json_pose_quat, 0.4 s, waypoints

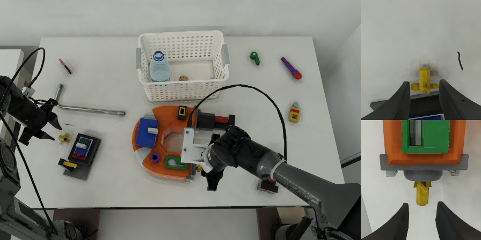R 184 -83 79, 4 11 -99, 99 -15 3, 26. L 300 372 52, -10 -20 -97, 88 -47 0, 29. Camera 2 5 856, 39 -1 -92, -1 -100 1
{"right": {"position": [0.184, -0.083, 0.079], "rotation": [0.026, -0.756, -0.652, -0.051], "gripper": 0.026}, "left": {"position": [0.300, 0.372, 0.052], "rotation": [0.060, 0.851, 0.512, -0.097], "gripper": 0.029}}

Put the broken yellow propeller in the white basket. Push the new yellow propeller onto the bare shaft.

{"right": {"position": [0.185, -0.079, 0.047], "rotation": [0.026, -0.757, -0.652, -0.045]}, "left": {"position": [0.299, 0.366, 0.019], "rotation": [0.060, 0.849, 0.516, -0.096], "gripper": 0.030}}
